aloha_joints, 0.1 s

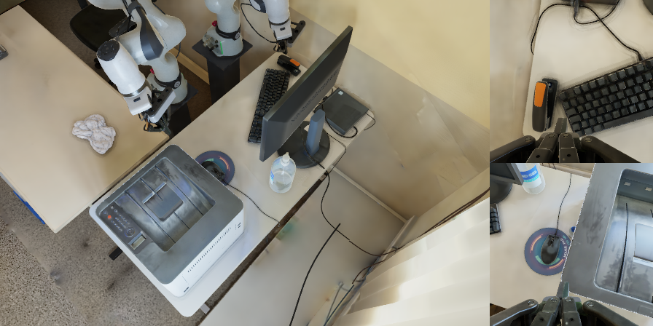R joints -2 -36 -38 -137 -8 120 -48, 356 -484 373, 32 8 -94, 26 -96 1, 0. L joints 6 -36 -12 -167 6 135 -16, 337 219 202, 10 18 -98, 14 -98 -17, 0. Camera 1007 -816 1449, -30 35 -89, 75 67 0
[0.098, -0.637, -0.210, -2.916, 0.101, 2.363, -0.277, 0.00, -0.037, -0.630, -0.657, -2.396, -0.143, 2.088, -0.845, 0.00]

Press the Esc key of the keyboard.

[0.226, -0.324, -0.287, -2.831, 0.243, 2.438, -0.403, 0.00, 0.122, -0.296, -0.918, -2.070, -0.079, 1.975, -1.158, 0.00]
